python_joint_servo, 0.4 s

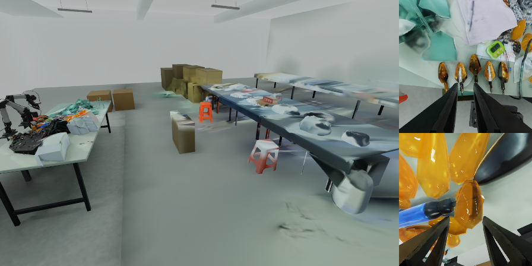R joints 18 93 52 -49 -1 61, 245 -149 45, 0 1 -100, -69 -73 -1, 57. L joints 61 59 52 -66 23 51, 158 375 176, 48 4 -88, 10 -99 1, 26. Camera 1726 -3287 1052, 27 88 -39, 95 -30 0
right.servo_j([0.308, 1.625, 0.910, -0.858, -0.011, 1.069])
right.gripper.move(0.057)
left.servo_j([1.060, 1.031, 0.912, -1.148, 0.410, 0.890])
left.gripper.move(0.026)

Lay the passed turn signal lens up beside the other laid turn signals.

right.servo_j([0.311, 1.627, 0.883, -0.838, -0.005, 1.080])
right.gripper.move(0.040)
left.gripper.move(0.025)
